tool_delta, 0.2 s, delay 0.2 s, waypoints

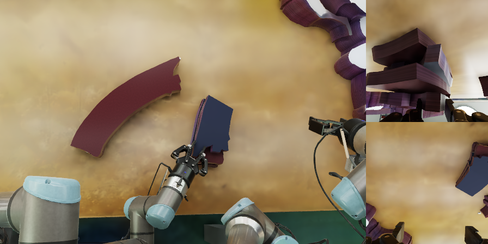R 523 818 229, -1 88 48, -100 -2 0, 87. L 228 1140 204, 48 41 78, -86 1 52, 36. Camera 1236, 15 96 25, 99 -15 0

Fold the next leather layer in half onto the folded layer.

L499500500500500500524
